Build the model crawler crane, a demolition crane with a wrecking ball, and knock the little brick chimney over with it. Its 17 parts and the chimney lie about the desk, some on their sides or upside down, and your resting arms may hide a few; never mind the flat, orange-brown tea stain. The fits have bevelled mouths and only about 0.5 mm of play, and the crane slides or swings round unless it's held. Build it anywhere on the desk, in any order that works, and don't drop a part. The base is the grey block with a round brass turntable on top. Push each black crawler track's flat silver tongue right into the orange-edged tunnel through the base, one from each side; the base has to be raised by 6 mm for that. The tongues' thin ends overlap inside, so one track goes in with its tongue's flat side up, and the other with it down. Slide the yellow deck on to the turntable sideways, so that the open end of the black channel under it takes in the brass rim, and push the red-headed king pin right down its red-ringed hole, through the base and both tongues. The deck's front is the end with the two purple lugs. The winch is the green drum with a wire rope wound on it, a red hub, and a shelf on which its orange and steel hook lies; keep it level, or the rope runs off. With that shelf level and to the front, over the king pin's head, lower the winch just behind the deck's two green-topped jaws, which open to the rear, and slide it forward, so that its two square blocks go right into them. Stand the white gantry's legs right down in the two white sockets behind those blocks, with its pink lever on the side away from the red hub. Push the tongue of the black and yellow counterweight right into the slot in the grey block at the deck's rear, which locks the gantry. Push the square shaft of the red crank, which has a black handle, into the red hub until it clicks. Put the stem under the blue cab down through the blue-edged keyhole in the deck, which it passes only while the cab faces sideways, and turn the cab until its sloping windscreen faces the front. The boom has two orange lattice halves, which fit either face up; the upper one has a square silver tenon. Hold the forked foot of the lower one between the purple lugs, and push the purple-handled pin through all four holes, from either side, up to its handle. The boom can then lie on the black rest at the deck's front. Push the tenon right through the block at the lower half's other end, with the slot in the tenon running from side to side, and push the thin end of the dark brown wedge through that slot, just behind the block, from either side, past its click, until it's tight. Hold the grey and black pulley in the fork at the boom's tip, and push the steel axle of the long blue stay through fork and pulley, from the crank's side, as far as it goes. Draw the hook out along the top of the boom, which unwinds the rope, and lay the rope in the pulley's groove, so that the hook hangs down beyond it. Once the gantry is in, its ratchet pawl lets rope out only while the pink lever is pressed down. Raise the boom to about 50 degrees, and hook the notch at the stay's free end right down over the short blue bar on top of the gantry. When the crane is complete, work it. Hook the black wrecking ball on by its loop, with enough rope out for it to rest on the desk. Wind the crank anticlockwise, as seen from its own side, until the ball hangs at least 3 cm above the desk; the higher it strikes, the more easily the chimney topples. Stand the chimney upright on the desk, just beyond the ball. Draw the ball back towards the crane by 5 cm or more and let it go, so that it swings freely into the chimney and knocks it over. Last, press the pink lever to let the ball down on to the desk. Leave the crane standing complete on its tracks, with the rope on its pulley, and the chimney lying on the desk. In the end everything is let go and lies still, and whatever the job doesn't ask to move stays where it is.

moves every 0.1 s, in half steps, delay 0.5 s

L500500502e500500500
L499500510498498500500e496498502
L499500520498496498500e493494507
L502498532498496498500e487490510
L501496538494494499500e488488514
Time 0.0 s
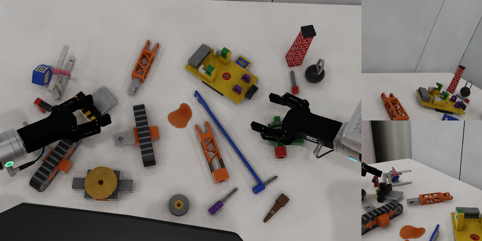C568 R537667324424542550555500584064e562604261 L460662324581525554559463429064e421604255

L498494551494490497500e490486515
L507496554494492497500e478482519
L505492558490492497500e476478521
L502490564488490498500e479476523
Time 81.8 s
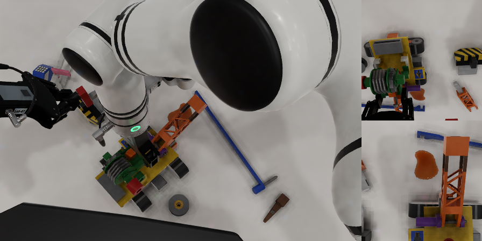C568 R480661301500600500569500428041e511540280 L456634314548580537439500579013e386529261

R500506502
R502514504
R504520501
R504522500
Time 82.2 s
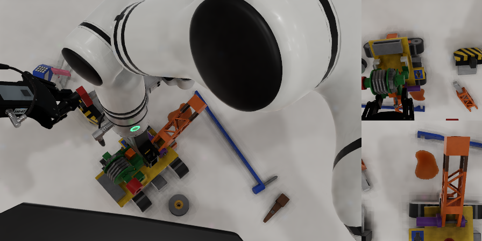C568 R480661301500600500569500428041e511540280 L456634314548580537439500579013e386529261

R502522500
R500520500
R500520500
R500520500
R502520500
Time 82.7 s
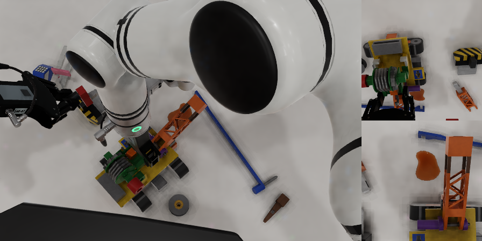C568 R481664302500600500569500427041e511542281 L456634315548580537439500579013e386529261

R502522498
R502522500
R500520500
R504512503
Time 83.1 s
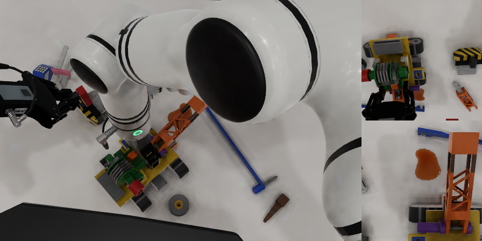C568 R481667302500600500569500427041e511546281 L456634315548580537439500579013e386529261

R507506505
R509502507
R509500509
R511500511
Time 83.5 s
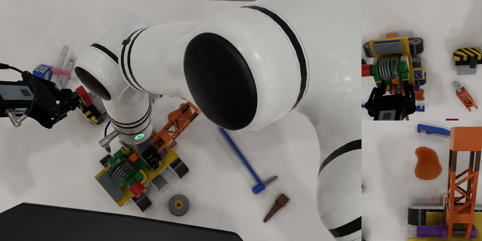C568 R481671302500600500569500427041e511549281 L456634315548580537439500579013e386529261

R511500511
R511500511
R511500509
R507500507
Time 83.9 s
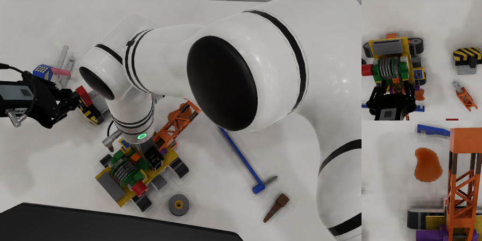C568 R482672303500600500569500428041e512550281 L456634315548580537439500579013e386529261

R504500503
R504500503
R504500503
R504500503
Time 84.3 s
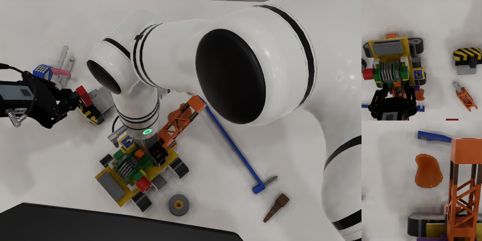C568 R484672305500600500569500428041e513550282 L456634315548580537439500579013e386529261

R504500501
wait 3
R500500502500492500490
R498500502500484500490
R496500500500484500490
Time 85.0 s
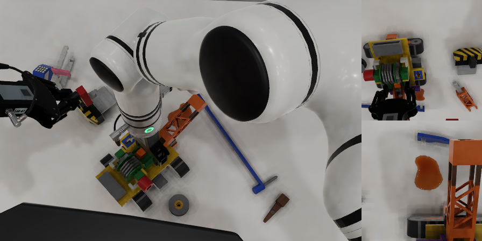C568 R484672305500600500569500427041e513550283 L456634315548580537439500579013e386529261

R494502499500484500490
R494502499498482502490
R494500499498484502490
R494500499500486500490
R494500499500484500490
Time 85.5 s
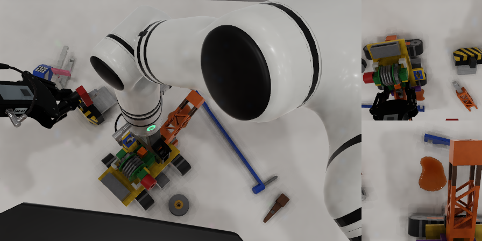C568 R484672306500600500575500434041e513550283 L456634315548580537439500579013e386529261

R494500497500490500514
R496500497498498502509
R493500495498500502505
R493502495
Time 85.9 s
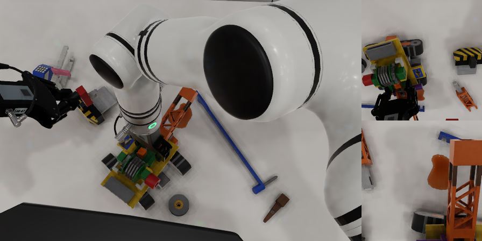C568 R484672306500600500583500443041e514551283 L456634315548580537439500579013e386529261

R493502493
R495502491
R495486493
R496470499
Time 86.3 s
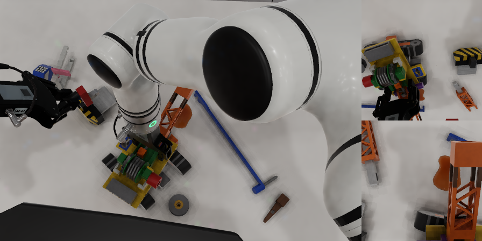C568 R484671307500600500585500448050e514551283 L456634315548580537439500579013e386529261

R495448509505510507500 L503512508475470495490
R493434511508520513500 L508522515451440492490
R487440522513536527478 L520526514447430493490
R482452531519552538478 L521530509449430494490
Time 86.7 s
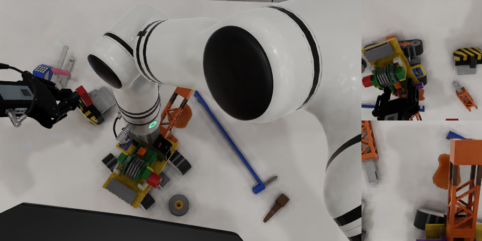C568 R483671305500600499585500448050e514549283 L456634315548580537439500579013e387529262

R479464527516556546487 L522528511453430498490
R475468525514554549500 L520528512452426500490
R481474525508554551500 L519530510456426505490
R480478521505552554500 L521530509459422507490e593512549
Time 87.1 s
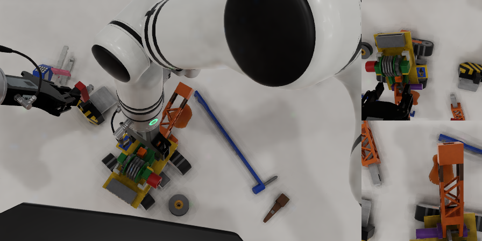C568 R482661306490599505575510435042e518538284 L456637318539587530415522548013e392530268

R485484524499552555500 L523530509463424509490
R486488520495550557500 L528528511465422510490
R493492523491548558500e641616531 L523532505470422516490
R496498519485544560500e650638509 L521532503470420518490
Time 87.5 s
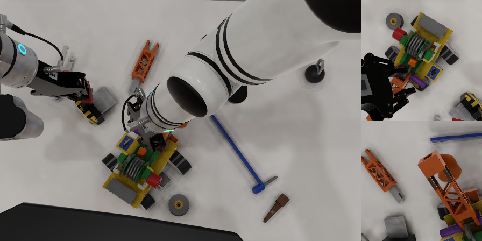C568 R478655310463590523536537414029e526531285 L457643321525595517405528484013e406532278

R509508525481542561500 L520522498483458510490
R500510518484536563500 L513514490494492503490
R498520512480532563500 L503506490
R495530505478526563500 L500502496
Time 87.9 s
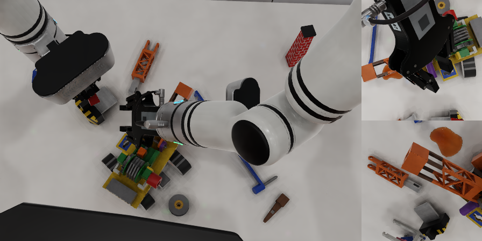C568 R471651314439570537490539409029e545546290 L459648325510599504432510427013e423537285

R498526496490512533500
R496514486499500508500
R496498499
hold
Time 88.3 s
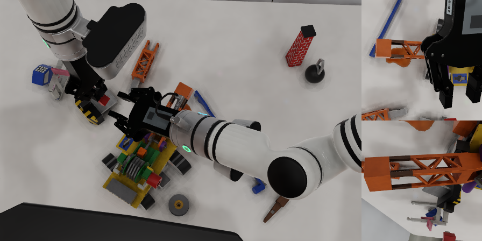C568 R470650320425546548455517412029e566569287 L462650325506600498447502415013e433542287

hold
hold
hold
R487506510
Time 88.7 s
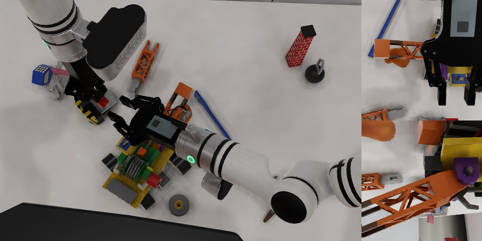C568 R470653320420533551446500416029e570585277 L462651325505600498447501415013e433542287

R476512517502498500500
R468510514
R473508509502496500500
R480504504
R485504506
R486506504
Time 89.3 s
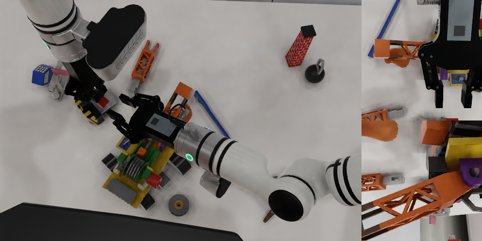C568 R469654321421533551446500416029e569586278 L462651325505600498447501415013e433542287

R487504506
R488504503
R489502505
R489502505
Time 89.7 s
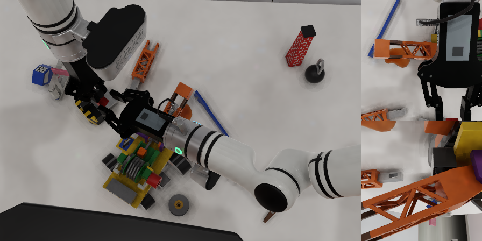C568 R464656324420532550447501415029e564587278 L462651325505600498447501415013e433542287

R488502503
R492502501500498500479
R496500499498498500479
R500500500500500500488
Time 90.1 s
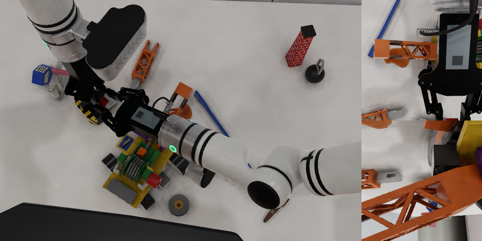C568 R462657325420532550447501415029e562588278 L462651325505600498447501415013e433542287

R500500500500500500491
R500500500500500500491
R500500500500500500492
hold
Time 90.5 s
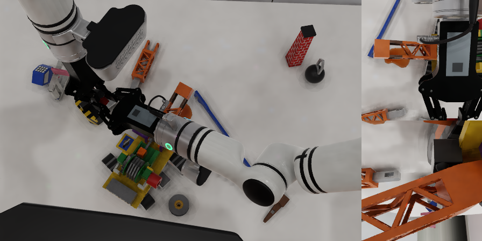C568 R461657326419532550447500415017e560588279 L462651325505600498447501415013e433542287

hold
hold
hold
hold
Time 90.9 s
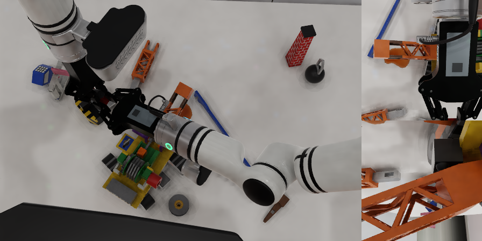C568 R461657326419532550447501415017e560588279 L462651325505600498447501415013e433542287

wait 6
L500500500500500500514
L500500500500500500512
L500500500500500500509
hold
hold
hold
hold
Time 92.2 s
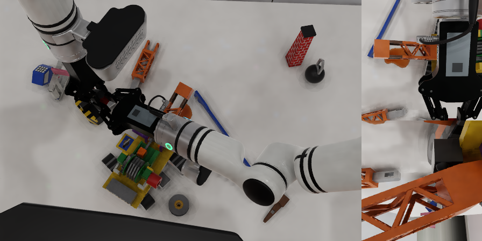C568 R461657326420532550447501415017e561588279 L462651325505600498447501415023e433542287

R550498498506498497490 L500486500
R598496498511496493490 L498470500
R629498500524492483490 L505464495500516500500
R628494496536488479490 L513464490500532502500
R621500485551482469490 L529500474500560502530
R616502475562476462490 L540530465500584502530
R598504465567474457490e542482483 L546550452497590504519
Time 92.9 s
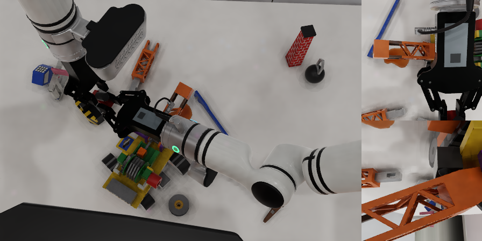C568 R469657324419532549450505414017e566586278 L462648325505600498447501415024e433541287

R586506463573472455490e534488482 L549550454496590502500
R566504464571472457490 L549550454496590500500
R560510460573472457490 L547550456496590500500e554530495
R553512455571472457490 L549550456494592501500e561534490
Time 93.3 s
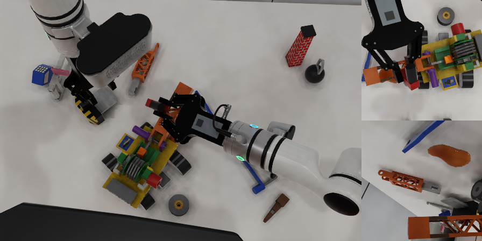C568 R491657321419532549464539415017e577581276 L465646322503600497422501438042e435539287

R547514454571472455490 L555548455494590501500
R541512457571470455490e518504480 L534546466494556501500
R539512455571470455490e514506480 L513542478496526500500
R529510458573470457490 L501536490498508500500
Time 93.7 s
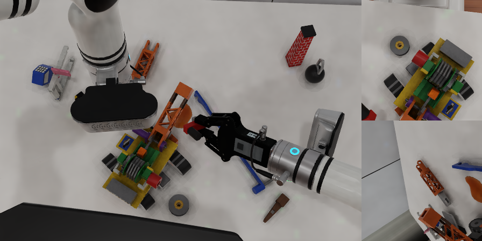C568 R508659312419532549507588454017e585579271 L475657312498600494401499510053e444547286

R525514455571470457490 L501532492
R512516452571472457490 L498530496
R502516453571472457490 L498530496
R467518450567472459490e494524483 L498520496500502500492
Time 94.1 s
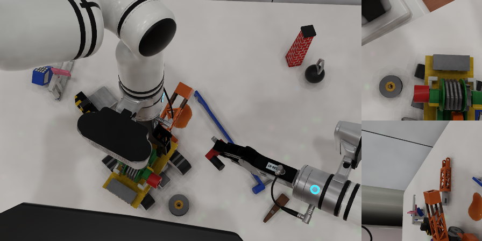C568 R516661303419533548544589512017e590581266 L482666306495600492414500552053e453554285

R441520449563472460490e484530488 L500508498500502500492
R406516461545480474490 L500502500500500500480
R390516473526488485490 L500502498500500500484
R405508486511494493490 L500502498500500500490
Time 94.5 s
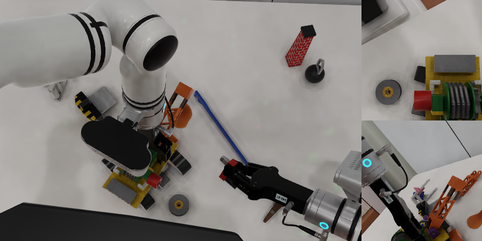C568 R519664293419534549559548565017e592584261 L482671305495600492415500552053e454558284

R431504495 L500500498500500500490
R468504502 L500500498500500500490
R488500498e487504510
Re493500509
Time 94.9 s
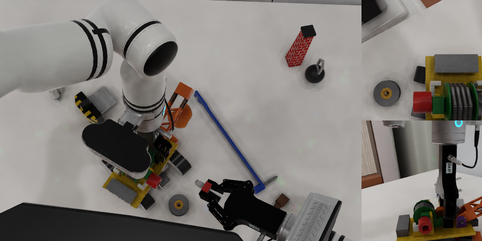C568 R503668286420534549553505585017e589590258 L482672305495600492415500552041e454559284

R497496504
hold
hold
hold
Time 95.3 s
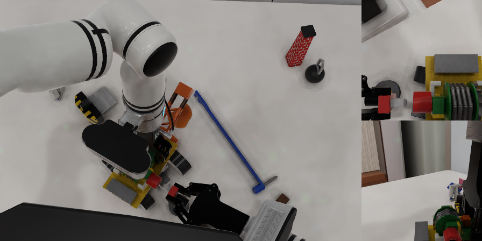C568 R494669285419535548553505585017e585593258 L482672305495600492415500552041e454559284

hold
R496500500
R492500503500504502490
R492500503
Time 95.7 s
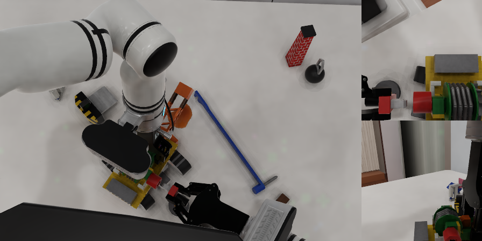C568 R494668286419534548553505585017e584593259 L482672305495600492415500552041e454559284

R492500503
R493500507
R495500507
R493500507
R491500509
R489498507
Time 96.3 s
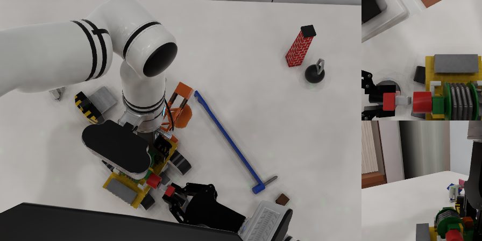C568 R492668286420534549554505584017e583594258 L482672305495600492415500552041e454559284

R493498505
R493498507
R491498507
R491498507
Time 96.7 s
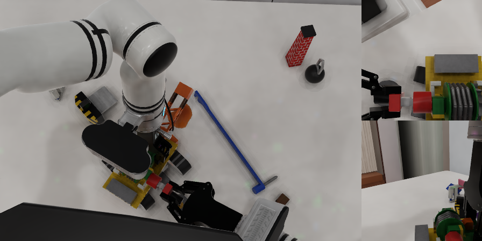C568 R491669287420534549554505584017e583595259 L482672305495600492415500552041e454559284

R491498507
R491498507
R493498505
R495498505
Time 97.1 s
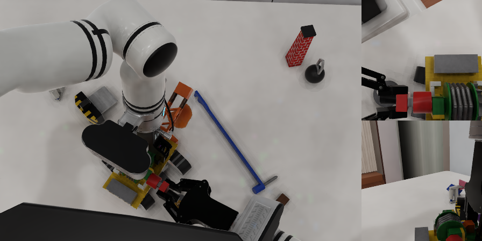C568 R490669288420534549554505584017e582595259 L482672305495600492415500552041e454559284

R500500500
hold
hold
hold
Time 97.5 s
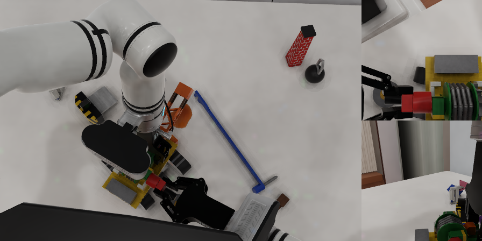C568 R488669288420534549554505584017e581595260 L482672305495600492415500553041e454559284

hold
R500500500500500500514 L502500502
R500500500500500500509
R511494493500500500506 L500500502500500500514
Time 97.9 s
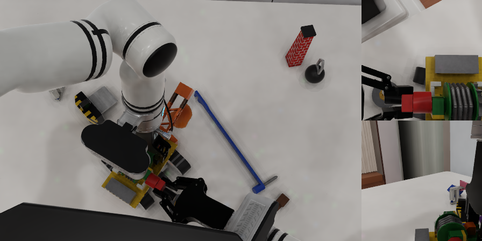C568 R488669288420534549554505584017e581595260 L482672305495600492415500553041e454559284

R523490487 L499500504500500502509
R538486485495500495500 L499484506500500502506
R547482488489500489500 L497468506
R538488511477496481500 L490440515509488495500
R525494535468494472500 L479424525519474490500
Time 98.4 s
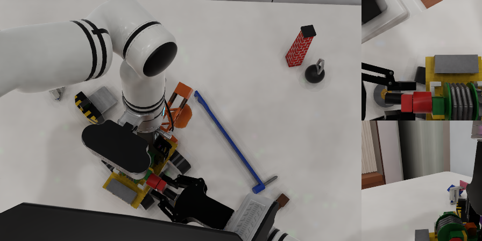C568 R489668288420533549554505584026e582594260 L483672305495600492415500552043e454559284

R517492552466494470500 L454430550528444480489
R518498550464494470500 L439444562533418472489
R520504560464494470500 L431462561528408468493e441404483
R516506566462494472500 L441470558522410465500e485426480
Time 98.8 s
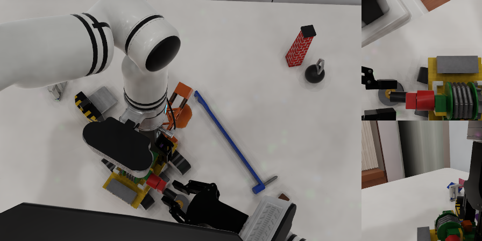C568 R495665285422543545553511584026e587585264 L483667304497600492413501548050e450552284

R504512566471492479500 L446478555515412460500
R525520551482494482500e529538470 L478486535509452475500
R548542546469498480500 L472492534507452475500
R536556564475496491500 L451498542503424461500
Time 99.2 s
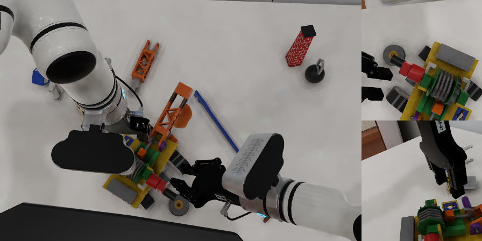C568 R498665295432568526554523581026e586568277 L471658312511598514401512495040e438534285

R517562570483498506500 L431504543499412456500
R508552517485500506500 L427504547494412452500
R491516489490502503500 L423508546490414451500
R491500489 L407512550488414453500e371554470
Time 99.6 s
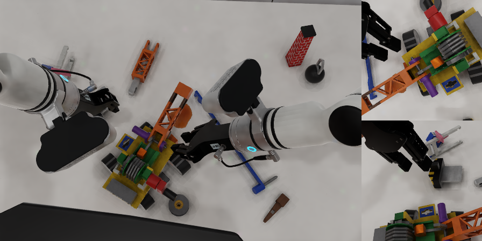C568 R499666309439578513554529579026e584566278 L463656319521594528417532455040e434527283

L401518543484414454500e379560455
L408522540482420452500
L398530537478420450500
L380552523470420455500
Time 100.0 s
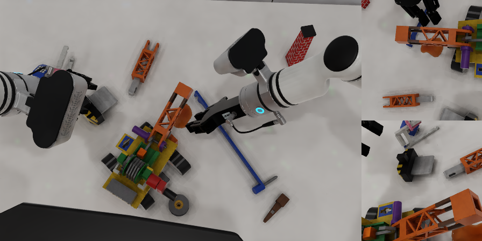C568 R503675319439579505553537576026e577579278 L453655329533584542481550416040e415535282

L382570511462420454500
L412588509458424457500
L427596515459426461500
L469560508477460479500e527550509
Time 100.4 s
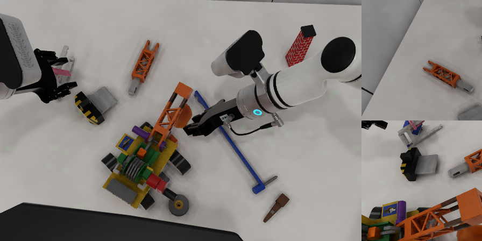C568 R503675320439579505553537576026e577580278 L442654342538575554550533420040e393550271

L500522500493492495500
L503510494
L494504497
L496502497
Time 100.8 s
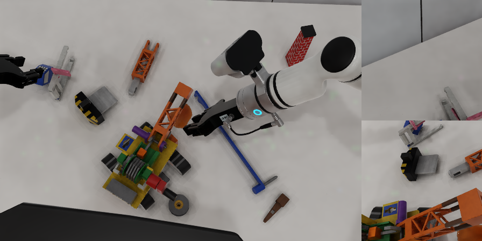C568 R503675320439579505553537576026e577580278 L420669347530579554591493459040e385568261

L496504497
L494502501
L496502500
hold
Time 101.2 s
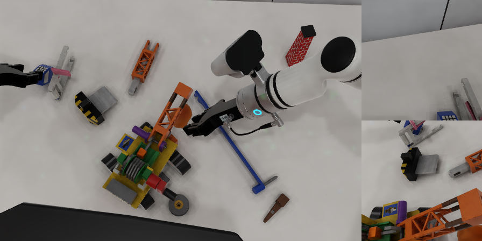C568 R503675320439579505553537576026e577580278 L421671348531579553592489462040e388572262

hold
hold
L504514503
L505526509
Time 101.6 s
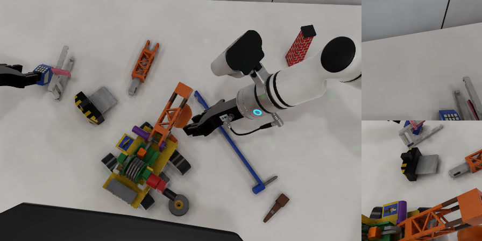C568 R503675320439579505553537576026e577580278 L420671347530579553592490462040e388573262

L507530507496500499500
L509526505
L509520507
L508514503
L506512501
L502512504
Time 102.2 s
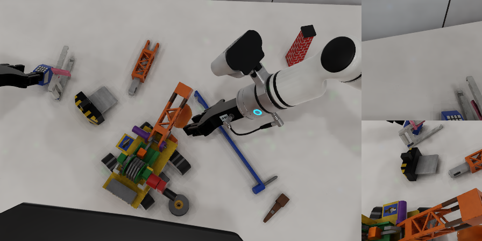C568 R503675320439579505553537576026e577580278 L420675349530580552592490462040e390576263

L503514506
L504514503
L504508501
L502504500500500498475
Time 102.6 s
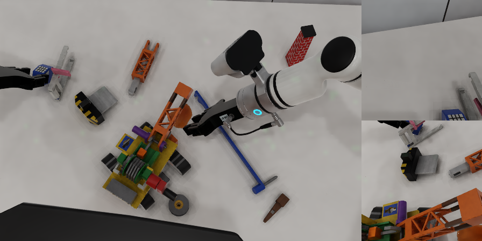C568 R503675320439579505553537576026e577580278 L422678350531580551592490462040e394580264

L500500502500500500475
L500500500500498500484
L500500498500500500489
L496500499500500500489
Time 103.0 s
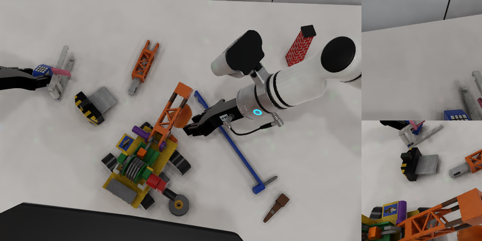C568 R503675320439579505553537576026e577580278 L422681350531580551592489462040e397582265

L494500501500500500489
hold
hold
hold
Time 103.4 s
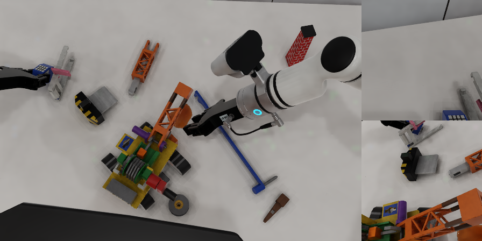C568 R503675320439579505553537576026e577580278 L423680351531580551592489462027e397582265

hold
hold
hold
hold
